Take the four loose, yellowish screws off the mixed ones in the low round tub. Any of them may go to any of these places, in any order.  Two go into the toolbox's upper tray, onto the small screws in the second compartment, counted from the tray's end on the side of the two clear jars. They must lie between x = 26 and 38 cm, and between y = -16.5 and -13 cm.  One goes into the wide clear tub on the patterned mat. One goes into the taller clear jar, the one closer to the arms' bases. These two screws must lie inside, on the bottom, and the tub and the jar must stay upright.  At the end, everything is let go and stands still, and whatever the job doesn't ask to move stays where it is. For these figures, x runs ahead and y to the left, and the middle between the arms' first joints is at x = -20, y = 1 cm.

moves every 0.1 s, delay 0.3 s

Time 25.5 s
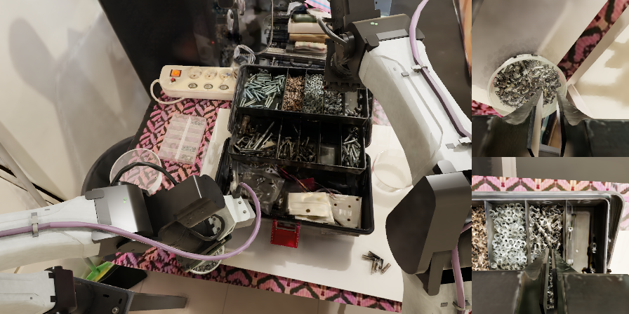C562 R539627355512578561599498483004 L464647266540592498542480412016

R500494500
R500494500
R499494500
R500494500
R500494500
R500494500
R499494501
R499495500
R500495500
R500497499
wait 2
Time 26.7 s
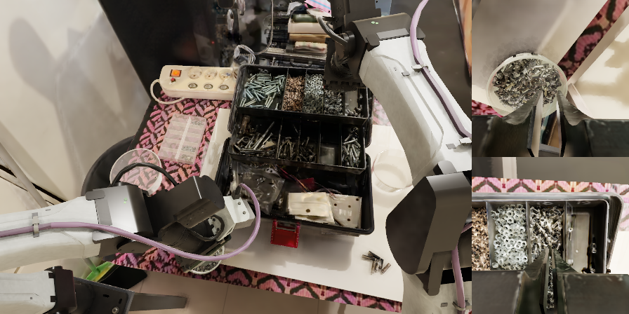C562 R539626355512578562599498483004 L463647266539592497542479412016

hold
hold
hold
R500502500499500500514 L498505499499500503500
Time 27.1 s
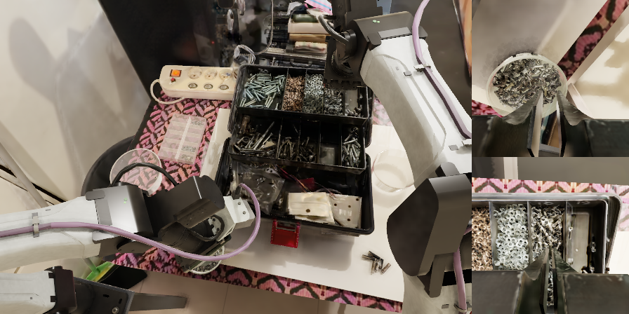C562 R538625355511577562599499483004 L463647266540592497542479412016

R500502500499500500506 L497509499499500504500
L497510499498500505500
L498509499499500504500
L498508499499499503500
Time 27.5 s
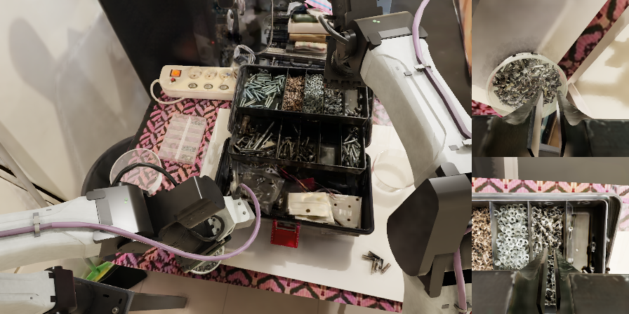C562 R538625355511577562599499483013 L463649266538593496542479412016

R500503499 L499506500499499503500
R500504499 L498506500499500503500
R500505498 L499507500499500503500
R500505498 L500504501
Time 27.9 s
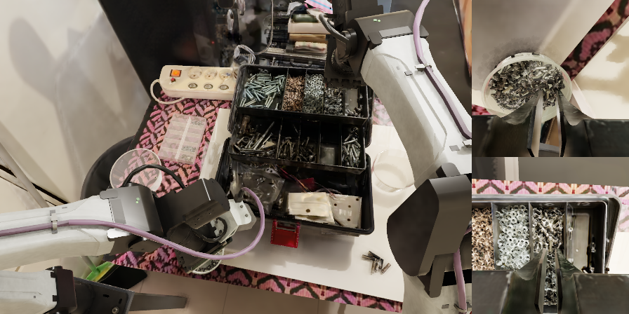C562 R538625356511577563599499483010 L462651266534594495543480412016

R501506498 L500504501
R501506498 L500504500
R500505498 L500504500
R500505499 L500503500
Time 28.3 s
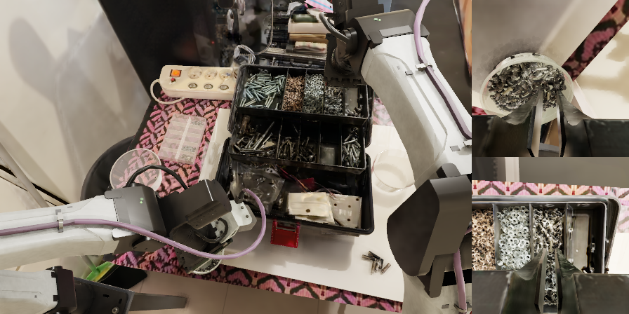C562 R538624356511577563599499483010 L462652265533594494543480412016

R500505499 L500503500
R500504500 L500503500
R500504500 L500503501
R500504500 L500503501
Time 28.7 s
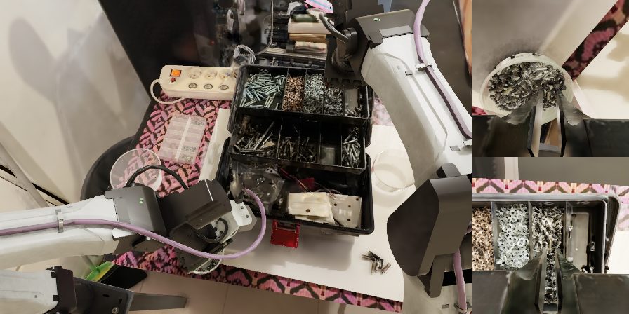C562 R538625355511577562599499483010 L462652265533594494543480412016

R500504500 L500503501
R500504500 L500503500
R500504500 L501503500
R500504500 L500503500
R500504500 L500503501
R500503500 L500503501
R500504500 L500503500
R500503500 L501503500
R500503500 L501503500
R500503500 L500503501
R500503500 L500503501
R500503500 L500503501
L500503500
L501503500
L500503500
L500503501500500501495
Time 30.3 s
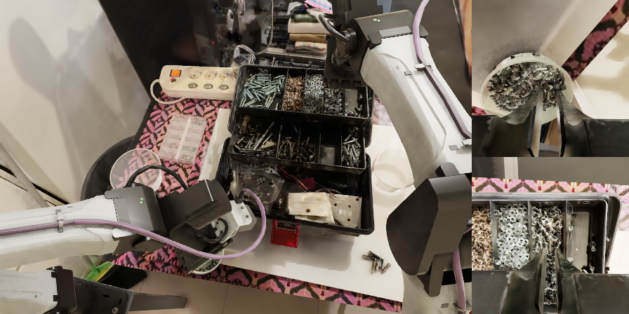C562 R538625355511578562599499484010 L462652265533594494543480412016

L500503501500499501495
L500503500500500501495
L500503500500500501495
L500503501500500502495
L500503501500500501495
L500502501
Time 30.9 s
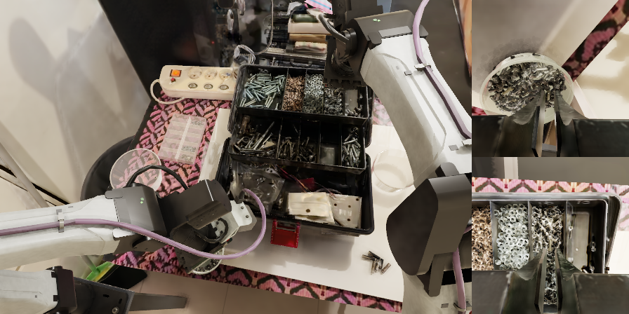C562 R538625355511578562599499484010 L462652265533594494543480412007

L500502501
L500502500
L500502500500500501507
L500502501
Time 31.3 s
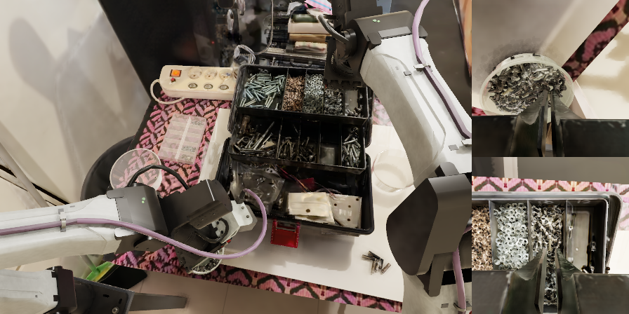C562 R538626355511578562599499484010 L462652265532595494544480412004

L500502501
L500502501
L500502501
L500502501
L500502501
L500502500
R500493500502500500500 L501496501501499499500
R500487500503500500500 L501490501502499496500
R500473497506501500500 L504476502504499491500
R500458495510501501500 L506461503507499485500
R497450484510501500500 L508448505509499480500
R494441475512502500500 L509442505510499478500
R489440467511502500500 L500448511509499482500
R487447463510503499500 L492455517509499487500
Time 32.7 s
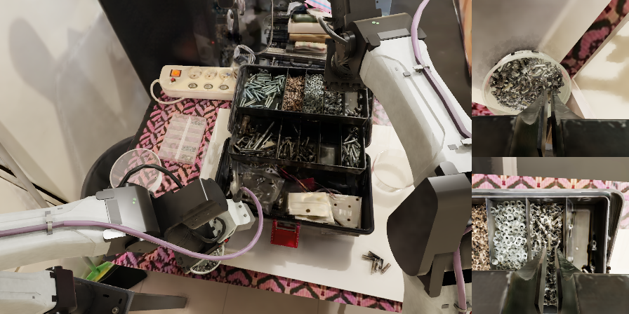C562 R539627353511579560599498484010 L463646266540591498542479411004

R485460462507505499506 L481465525508498493500
R485472462505506499506 L475471530508499497500
R482479464503506500500 L473473532508500499500
R481482465502506501500 L473472532509501499500
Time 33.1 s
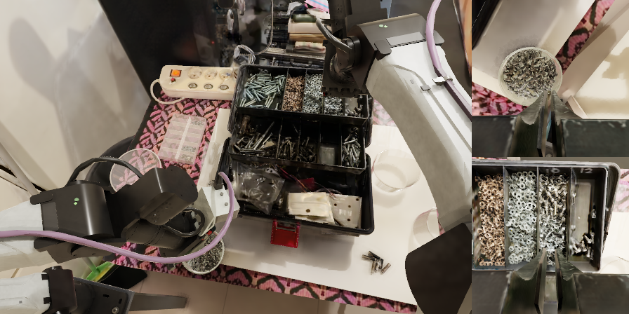C562 R533617342510577563599498486011 L460636269551586505542480411004

R478484467502507503500 L473473533509502499500
R478486465501507503500 L472474533509502500500
R477489464500506503500 L473476534510503500500
R477490464499506503500 L473478534510503501500
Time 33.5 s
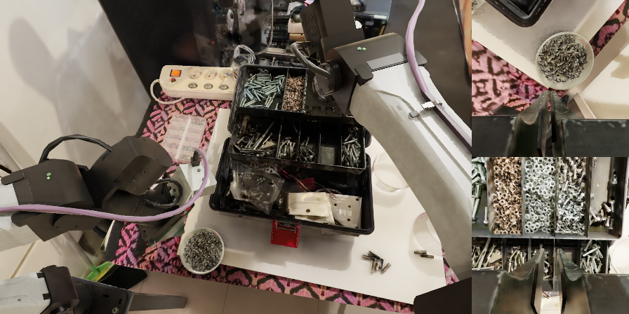C562 R524618333510578561599499486015 L450633279546588509547485413004

R477490464499506503500 L473481535510503501500
R478491464498507503500 L473483535509503502500
R478491464498507504500 L474487536509504503500
R479492464498507504500 L475489537509504503500
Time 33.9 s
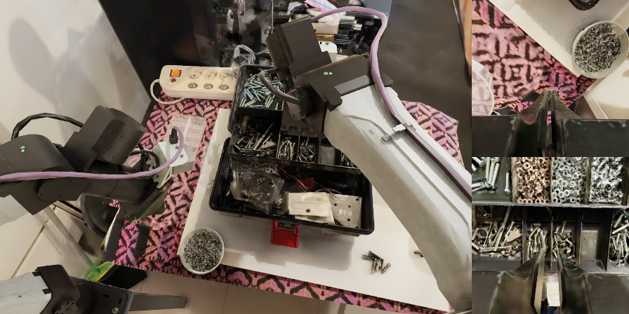C562 R513622324507581558599502486015 L441631290542590515550491414004

R480492464498507504500 L475490538509504503500
R479492464498506503500 L475489539510503503500
R479491464498506503500 L476493539508503504500
R479492465498506503500 L476497538506504504500
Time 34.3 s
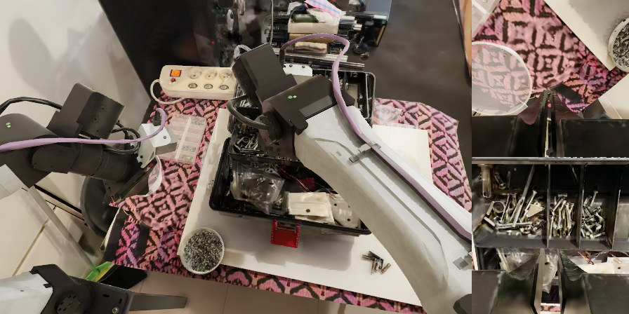C562 R502626315504584553599505485015 L431631300537591518551497414004

R480494465498507504500 L479507536501504504500
R481495465497507504500 L481514532498504504500
R481496466497507504500 L490507523499504502500
R479495466497506504500 L497497515503504500500
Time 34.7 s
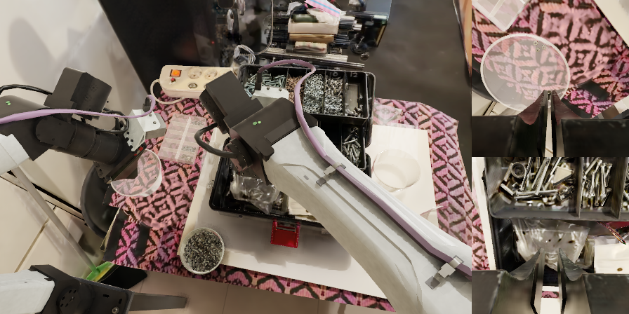C562 R491629306501587550598508485015 L423634310531593518552499415004

R478497466496506504500 L502487512506503498500
R477500466495506504500 L503484512507502497500
R477504466494506504500 L503484511507502497500
R477508466493506503500 L503485511507502497500
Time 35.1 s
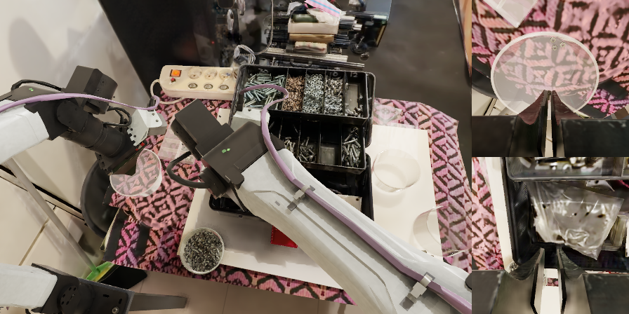C562 R481631298497588548598512483015 L419640313528595511550495414004

R477512466492506503500 L502487509506501498500
R476516466492505502500 L501489506505500498500
R476516466492505502500 L500492503503500499500
R476515467492505502500 L500494502
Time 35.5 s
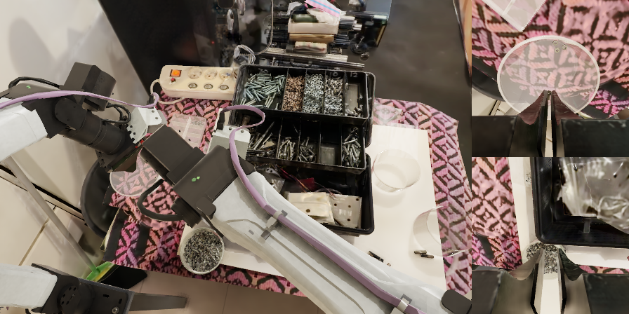C562 R471633289493589545597518481015 L420638315529595513549497413004

R485509477494505502500 L500496501
R486508481495505502500
R487506484496505502500
R485507484496505502500
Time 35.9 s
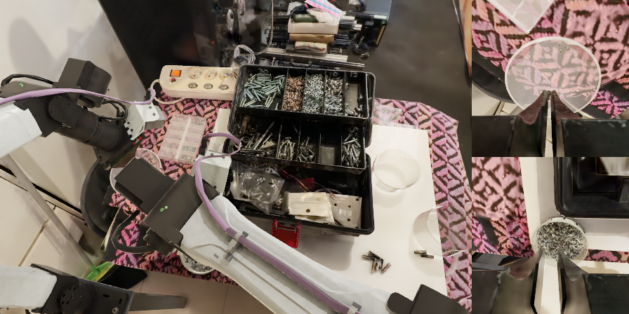C562 R462638280491592539596518480015 L420636316531594516549499413004

R487504486497504502500
R491504491498504501500
R495504496498504500500
R496506497498503499500
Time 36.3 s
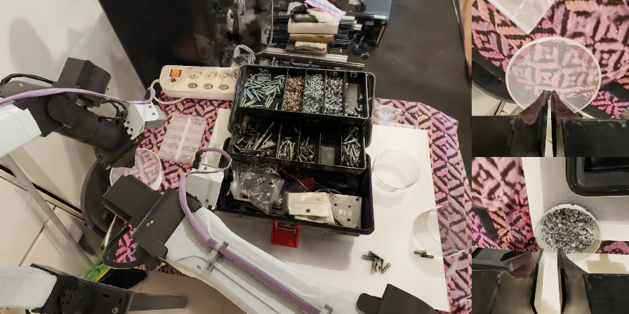C562 R458642275491593535596518477015 L420636316531594516549499413004

R496507496498502499500
R496504496499502499500
R495502496
R496502496499502499500
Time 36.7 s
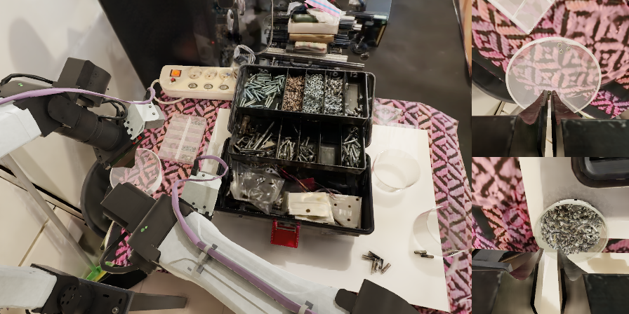C562 R457646274493594533596516475015 L420636316531594516549499413004

R497503497
R498500498
R498497498
R498494498
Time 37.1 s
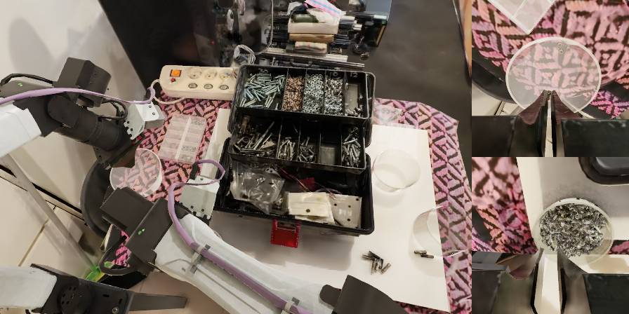C562 R456648273494594532596515475015 L420636316531594516549499413004

R498494498
R498494498
R499494498
R499494499
R499495500
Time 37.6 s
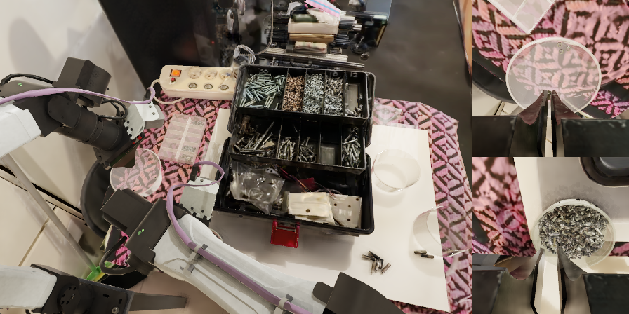C562 R456649273494594532596515475015 L420636316531594516549499413004

R500495501
R502497500
R503499499
R503499499
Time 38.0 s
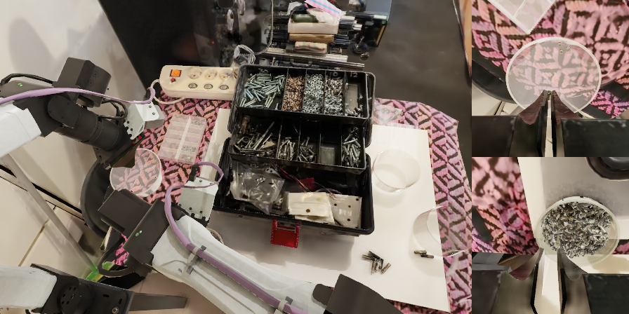C562 R455648273493594533595517474015 L420636316531594516549499413004

R503499499
R502499499
R502500500
hold
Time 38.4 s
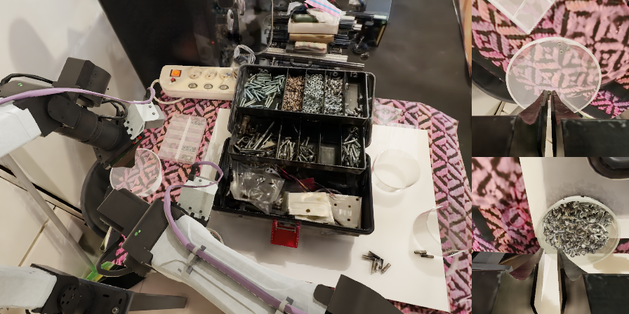C562 R455647273493594533595516473015 L420636316531594516549499413004

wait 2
R501507500499500498500 L500512497
R502514500498500497500 L500522494
R502513500498500497500 L500522494
R502515499498500496500 L500527496
R502514499498500497500 L502526502
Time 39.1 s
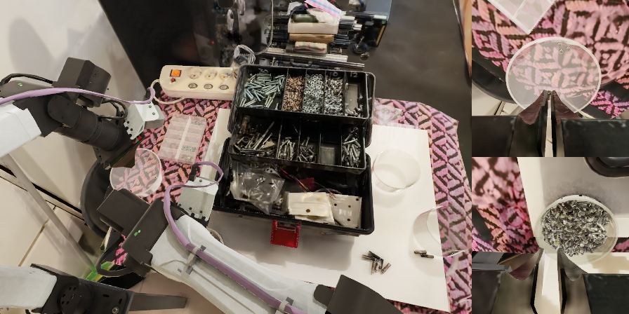C562 R455648273494595532595515473015 L420637315531594516549499413004

R502513499498500497500 L502529502
R502513499498500497500 L502528501
R502511500 L502523501
R501510500 L502523501
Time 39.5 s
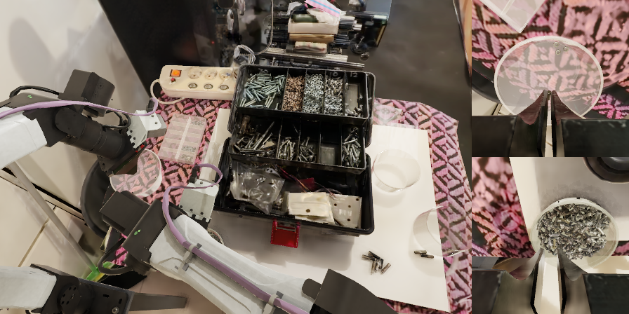C562 R456651272496595531596512473015 L420643314530594516549499413004

R501509500 L501523500
R501509500 L501525498
R501510499499500498500 L501526497
R501511499 L501527497
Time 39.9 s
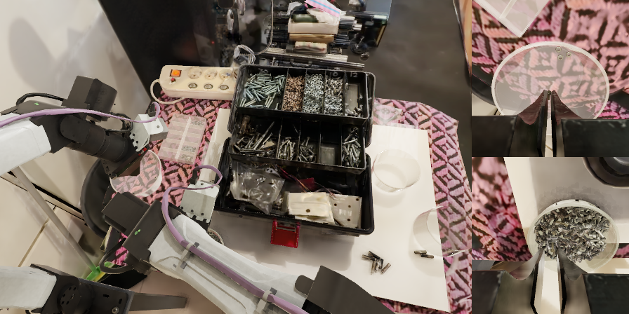C562 R456652272498595530596511473015 L420645315531593518549501413004

R502511499498500497500 L501526497
R501510500 L500523497
R501508500 L500521497
R501506499 L500519496
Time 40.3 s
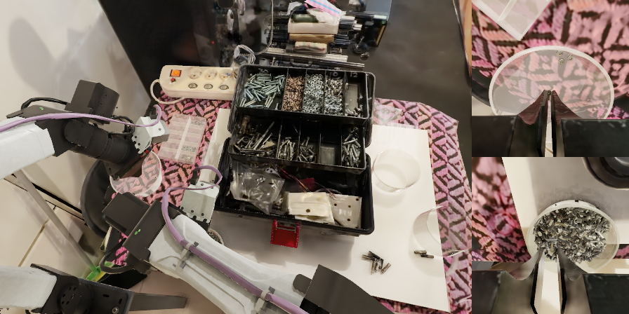C562 R456653272498596530596510473015 L420648315531593518549501413004

R502506499 L500519495497500501500
R502505499 L500519495496500501500
R502505499 L500519495496500501500
R502505499 L500515496497500501500
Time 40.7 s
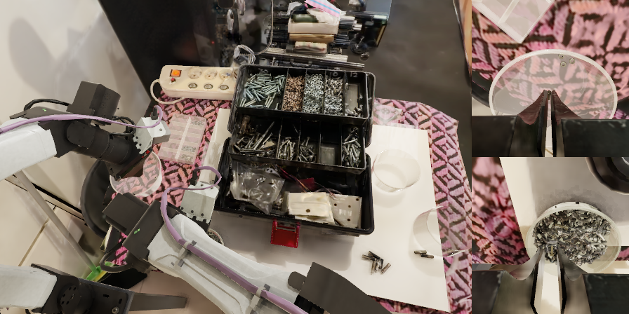C562 R456654272499596529596509473015 L420648315531593519549501413004

R502505499 L501508497
R502505499 L501502500
R501505499
R502505499
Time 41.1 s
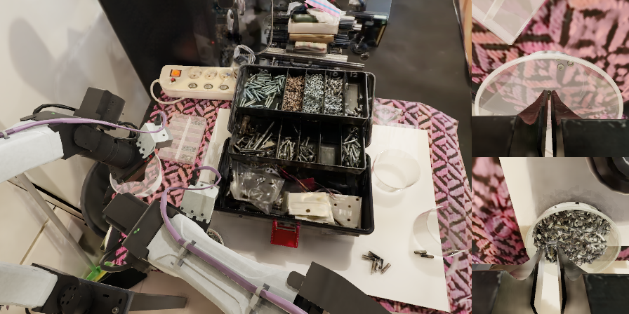C562 R456654272499596529596509473015 L420653314530594516549499413004

R501504499
R501504499
R501504499500500500495 L500500499499500500514
R501504499500500500495 L500500499500500500507
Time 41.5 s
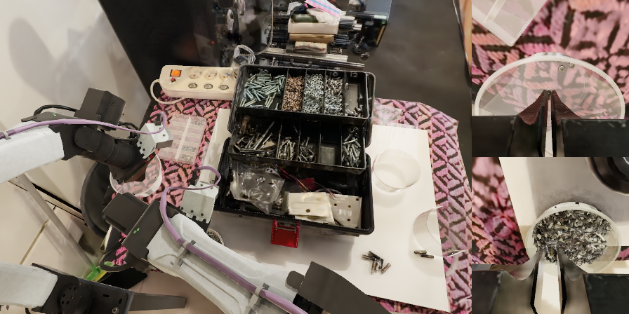C562 R456654272499596529596509473015 L420653314531594517549499413004

R501504499500500500495
R501504500500500500495
R501504500500500500495
R500504500500500500495
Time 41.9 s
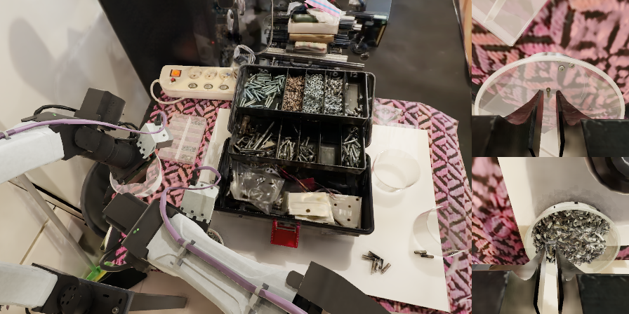C562 R456654272500596529596508473010 L420653314531594517549499413012

R500504500
R500504500
R500504500
R501504500500500500507
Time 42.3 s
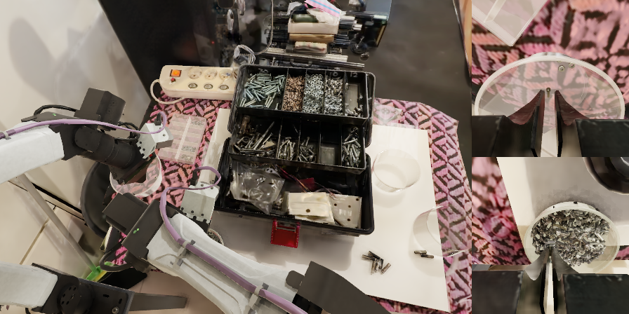C562 R456654272500596529596508473004 L420653314531594516549499413012

R501504500
R501504500
R501504499
R501504500
R501504500
R501504499
R501504499
R501498500501500501500 L500493500
R500492500501500503500 L500488500
R499478501503500506500 L500474500
R498463501505500509500 L500461502
R497449502507500513500 L501449503
R494435504509500516500 L500446502
R494424507511500518500 L493450496500500499518
R496422509512500518500 L487454491499500499518
R509433513511499513500 L481457489499501497540
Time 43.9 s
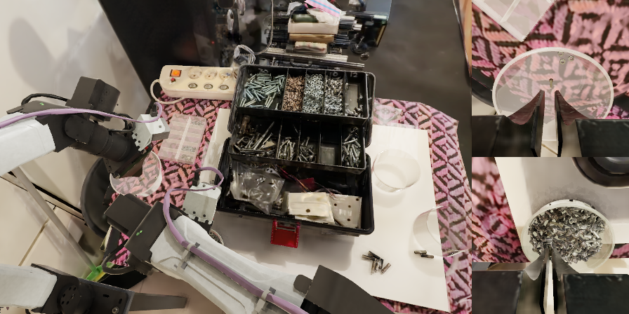C562 R457650272497595530596512473004 L420642316531593519549501413012

R522444517510499508500 L476457489501501495530
R535456522509499504500 L476457490502502493540
R543463524508498500500 L477457489503504493530
R545466523508497498500 L487468491502505494520
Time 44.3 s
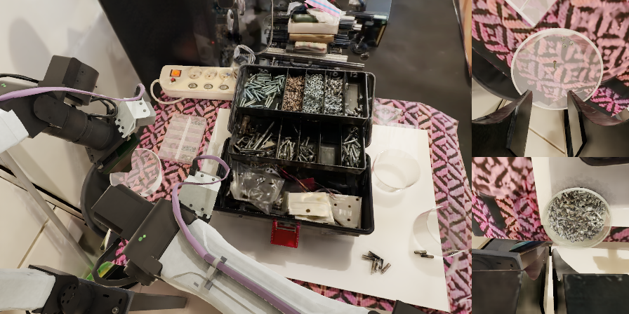C562 R457636274486592537594525475004 L416631316532592520552500414057

R544465522508496498500 L495478492502506496505
R545465521509496497500 L502487493500506497500
R546465522509496496500 L502489495501504498500
R544465524509496496500 L501489497502503498500
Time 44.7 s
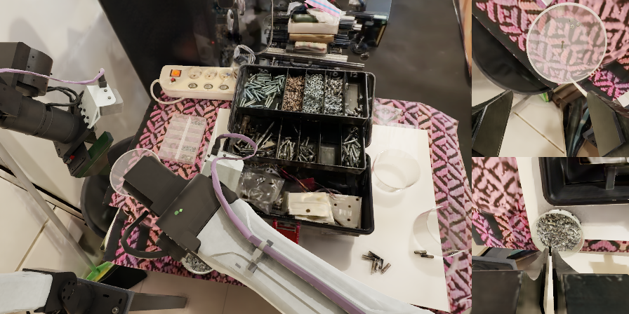C562 R469633281489591540594522474004 L409623314537590522552500415086

R544466525509496496500 L501489499502502499500
R543465527509496496500 L500489499502502499500
R541462528510496496500 L500492500
R538459530511496496500 L500496499
